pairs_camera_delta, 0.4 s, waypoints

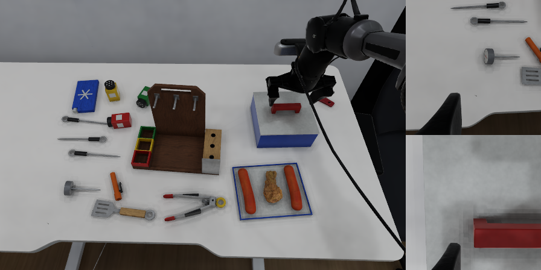R 219 -89 675, 0 41 91, 100 -3 2, 94. L -318 125 332, 2 -25 97, 100 3 -1, 100. Camera 634, 0 -56 -83

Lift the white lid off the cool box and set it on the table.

R: position x=-2 y=+16 z=+35 rotation rx=+0.2 ry=-0.3 rz=+0.3 grip=-1
